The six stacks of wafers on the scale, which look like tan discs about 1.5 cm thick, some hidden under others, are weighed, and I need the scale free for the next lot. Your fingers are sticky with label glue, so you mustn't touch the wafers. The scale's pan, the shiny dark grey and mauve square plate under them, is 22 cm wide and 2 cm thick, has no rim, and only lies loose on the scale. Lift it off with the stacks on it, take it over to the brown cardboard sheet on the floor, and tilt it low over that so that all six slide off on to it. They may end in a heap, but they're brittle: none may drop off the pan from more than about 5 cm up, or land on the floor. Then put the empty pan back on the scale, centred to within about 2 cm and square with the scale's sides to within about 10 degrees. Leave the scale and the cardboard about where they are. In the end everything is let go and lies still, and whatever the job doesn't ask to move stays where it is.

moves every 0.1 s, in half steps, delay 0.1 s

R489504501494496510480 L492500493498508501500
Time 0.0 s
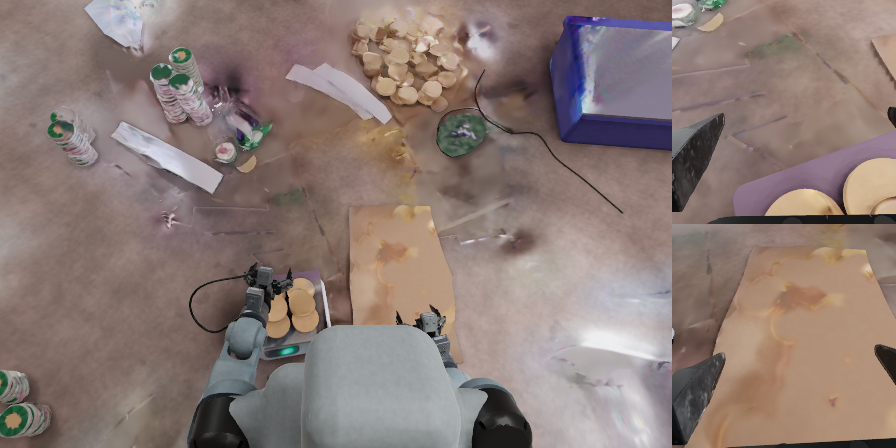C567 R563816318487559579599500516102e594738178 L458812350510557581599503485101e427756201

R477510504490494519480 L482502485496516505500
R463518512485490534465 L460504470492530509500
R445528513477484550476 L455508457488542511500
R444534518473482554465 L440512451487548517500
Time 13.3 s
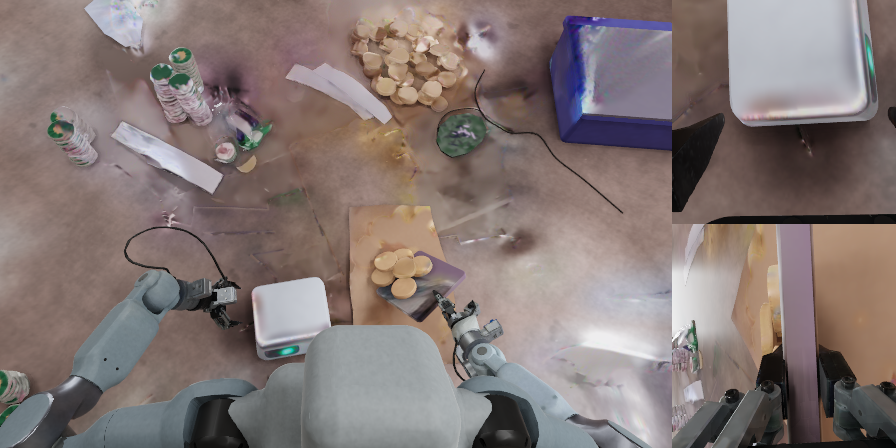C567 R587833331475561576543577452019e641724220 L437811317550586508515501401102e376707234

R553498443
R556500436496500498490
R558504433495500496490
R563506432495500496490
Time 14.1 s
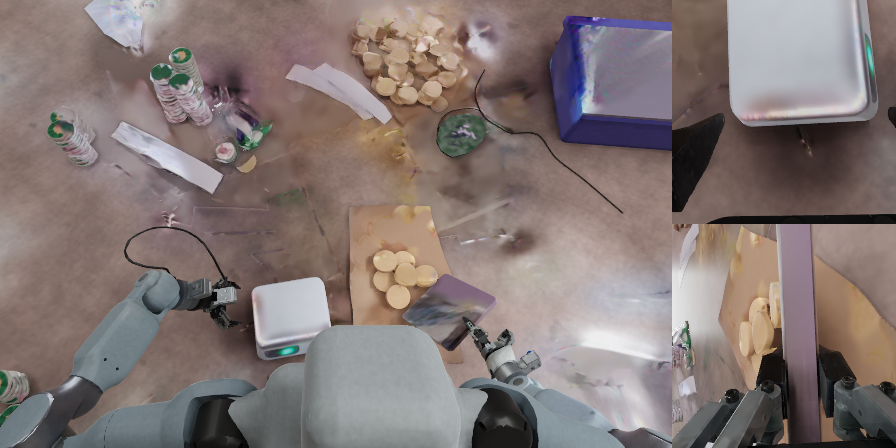C567 R607831310476561575544576452019e648705219 L437811317550586508515501401102e376707234

R545512449
R532510463
R524510473
R513508483
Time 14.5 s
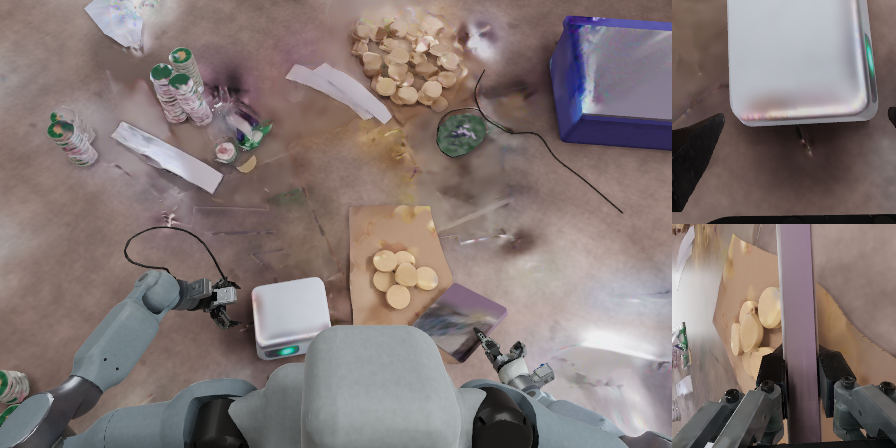C567 R614831303476562575544576452019e648702218 L437811317550586508515501401102e376707234

R509508488
R507508489
R508508491
R508508491
R507508492
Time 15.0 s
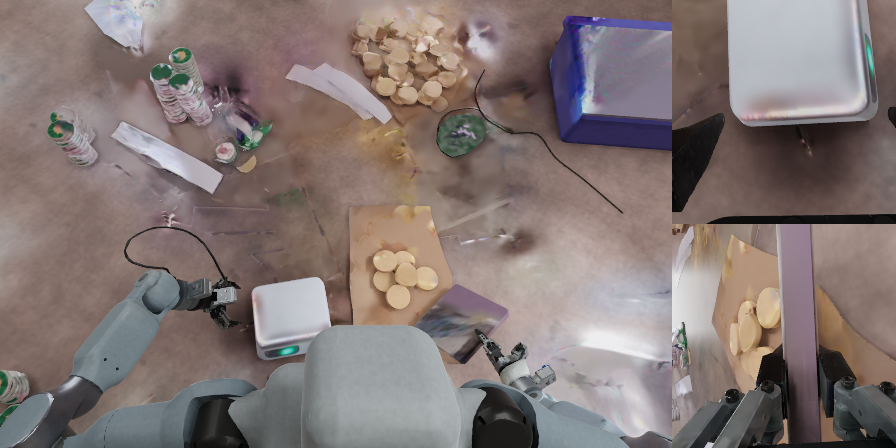C567 R615832302476562575544576452019e649701218 L437811317550586508515501401102e376707234

R505506493
R502504496
R501502497
hold
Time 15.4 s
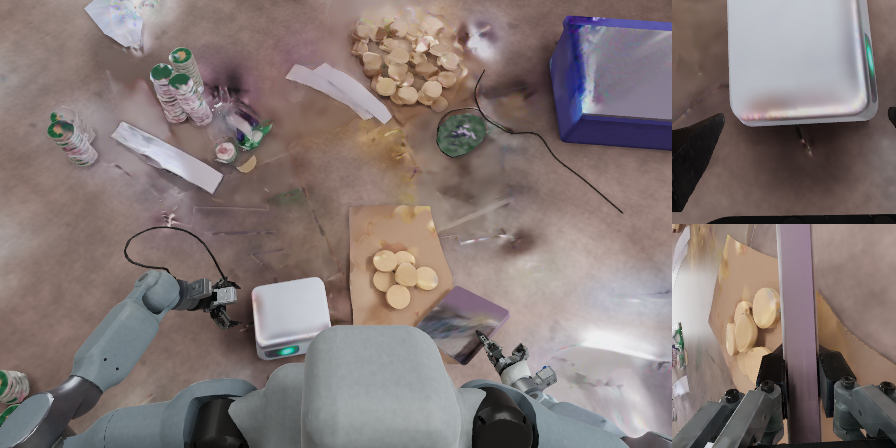C567 R615832301476563574545575451019e648701218 L437811317550586508515501401102e376707234

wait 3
R499496498504500502490
R499494498508500507490
R490490494515500514490
R482484492522500522490
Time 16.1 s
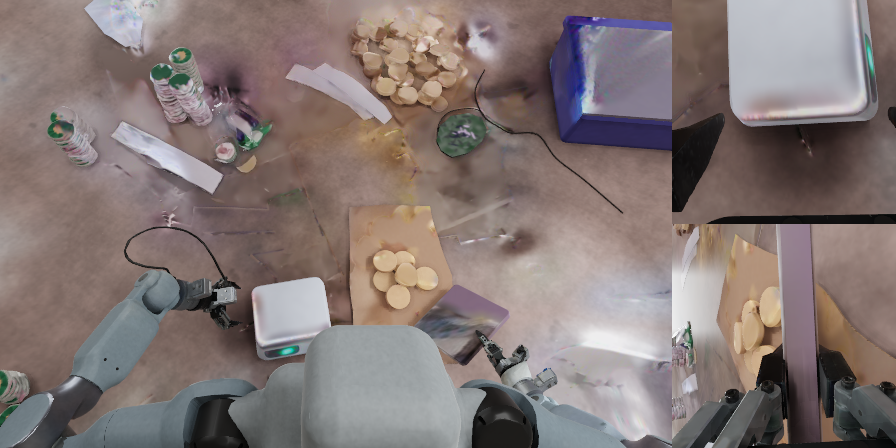C567 R614831301474558577542579455019e647704216 L437811317550586508515501401102e376707234

R464488493527496528490
R454494496534492531490
R435504507533488534490
R423516514531486535490
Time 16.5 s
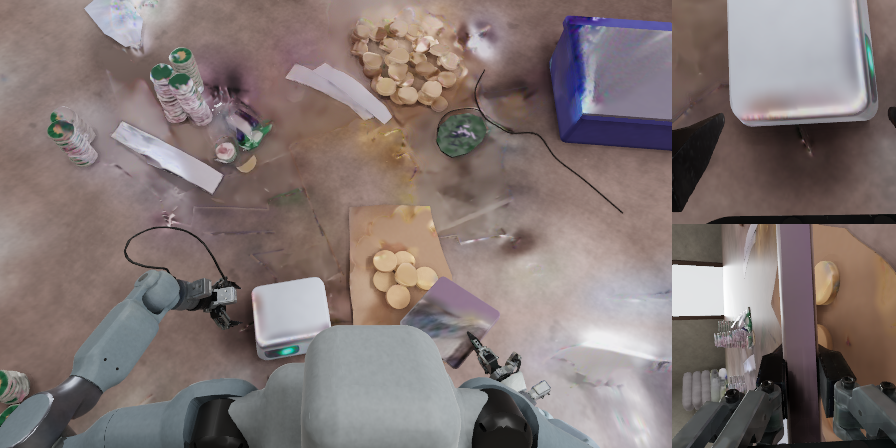C567 R604827300459532585524594476019e639719209 L437811317550586508515501401102e376707234

R402520526528480533490
R385528533522476527490
R373520540515472519490e440594548
R368514543508468514490e452570550
